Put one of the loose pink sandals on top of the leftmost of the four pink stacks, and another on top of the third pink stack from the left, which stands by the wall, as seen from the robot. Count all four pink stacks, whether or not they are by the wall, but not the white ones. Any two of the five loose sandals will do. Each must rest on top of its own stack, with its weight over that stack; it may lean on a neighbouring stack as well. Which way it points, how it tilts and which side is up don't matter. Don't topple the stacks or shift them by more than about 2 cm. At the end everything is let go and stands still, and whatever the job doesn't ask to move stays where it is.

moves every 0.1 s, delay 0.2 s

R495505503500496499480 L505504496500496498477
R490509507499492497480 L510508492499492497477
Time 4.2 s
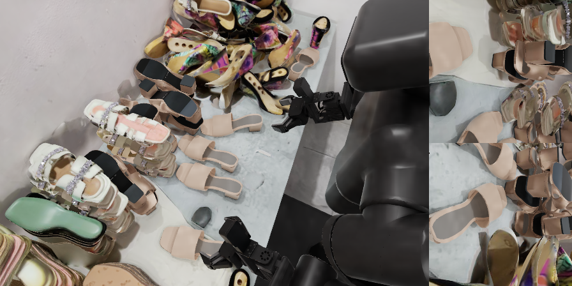C559 R554701400425560528534499594106e669636354 L499702296434559546558503581107e605639230

R483512513500488496485e493517552 L517513488499488495483e509490499
R480512515500486496500e491516558 L519514487499487494500e507489495
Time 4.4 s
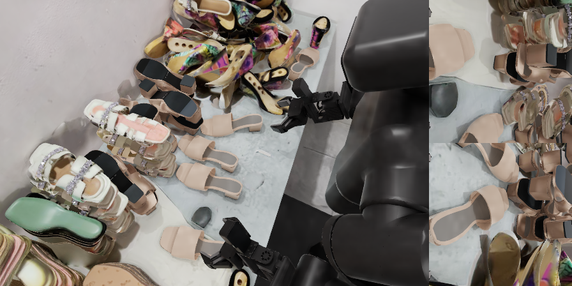C559 R552704401425563522528499596090e668639359 L500703295432561542554502584087e606638231

R486508513501490497500 L515511492499493496500
R488506511501493499500 L512509494499493497500
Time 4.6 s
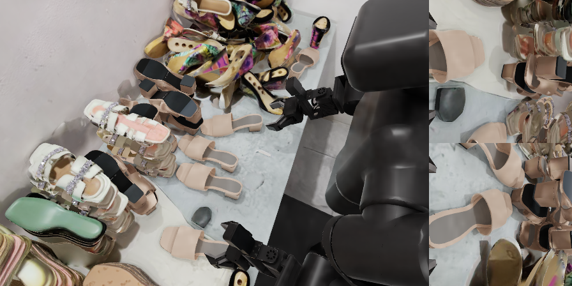C559 R549707403426565514518500598087e666641368 L504706292431563534545501589084e608636231

R490509507499492498500 L512509492499492496500e500495494
R490508508500493498500 L512508493500493496500e495495488
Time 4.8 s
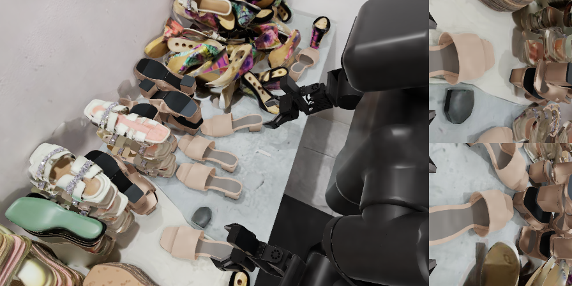C559 R547708405426566511513499599087e664644375 L506707290430565531541501591084e609635230

R491505507500494498500 L509506495499496498500
R493504504500495498500 L507505497499496498500
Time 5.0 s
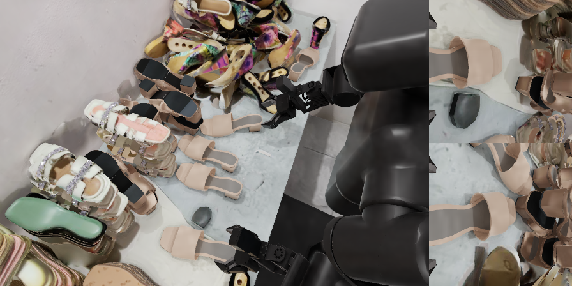C559 R545710406426567507508499600087e663645379 L508709289430567527536500593084e609634230

R494503504500496499500 L506504497499496498500e492498489
R495503502500497499500 L505504496500497499500e488498482
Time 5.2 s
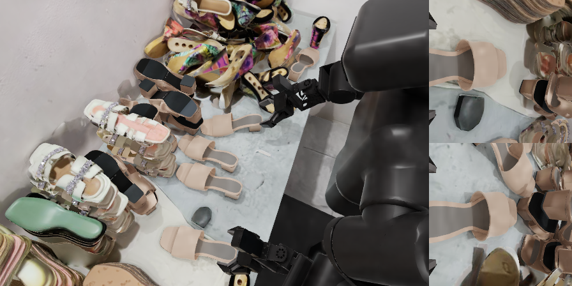C559 R544711407427568504505499600087e661646382 L509710288431568524533500594084e608633228

R495503503500497499500 L505504497500499499500
R495503502500496499500 L506505497499497498500
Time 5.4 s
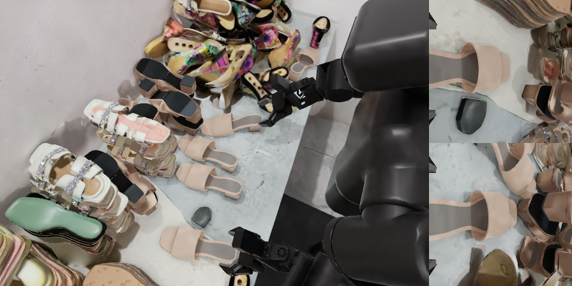C559 R543712408428569502503499600087e660646384 L510710287430568523530499595084e607633227

R495504503500497499500 L505504497499497498500e491499490
R497503502 L504503498e487499485
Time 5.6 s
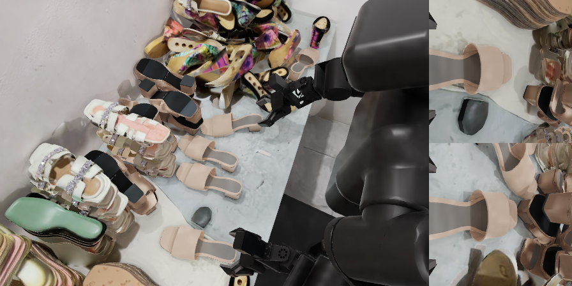C559 R542712409428569500500499600087e659647386 L511711287431569521529500596084e606633225

R498501500
hold
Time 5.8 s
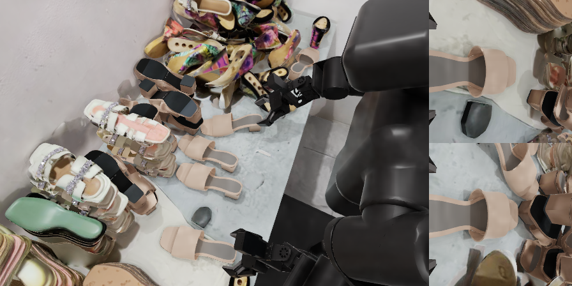C559 R541713409428570500499499600087e658647387 L512712286431570520527500596084e605632223

hold
hold
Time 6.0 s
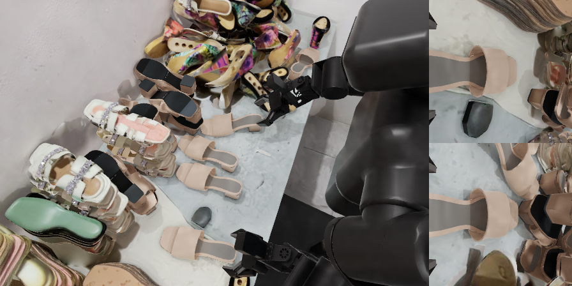C559 R541713409428570500499499600087e658647387 L512712286431570520528500596084e604632222

hold
R498508500499499500500 L498508501
R497516500 L497516502500499500500
R496518500 L496518502
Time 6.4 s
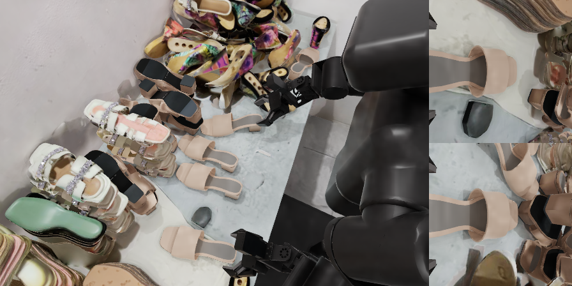C559 R541715409428570499498500600087e657648387 L511714286431570519527500596084e603634223

R496515499 L496515503e486509496
R496512499 L497512503e484507492
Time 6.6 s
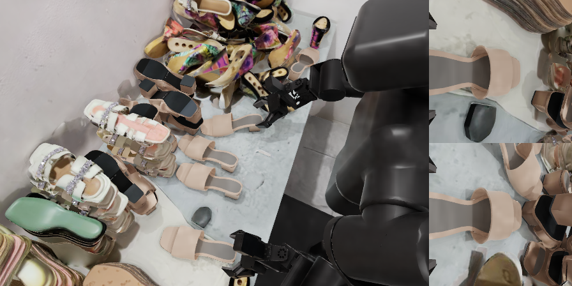C559 R540719409429570498498500600087e656649388 L511718286431570519526500597084e601636223

R497508500 L497508501
R497506500 L498506501
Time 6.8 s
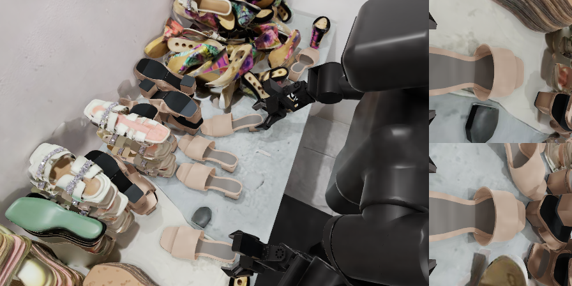C559 R540721409429570498498500600087e655649388 L510720287431570519526500596084e600637223

R498506500 L498506501
R498506500 L499506502
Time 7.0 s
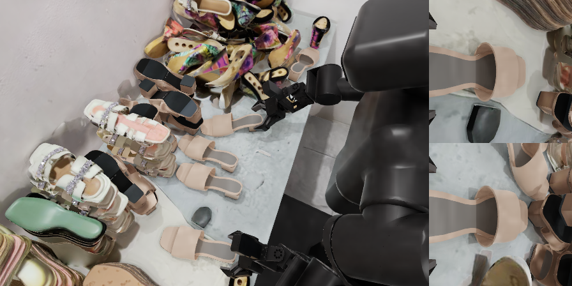C559 R539722409429570498498500600087e654650387 L510721286431570519526500596084e598638222

R498506500 L499506502e491503496
R497505500 L499506502e490503495
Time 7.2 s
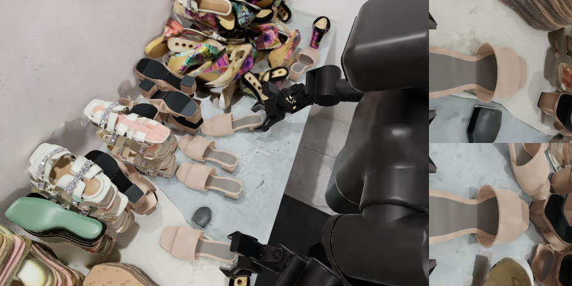C559 R539724409429570498498500600087e654650387 L510722286431570518526500597084e598638222

R498505500500499500500 L498505501
R498502500 L499503501
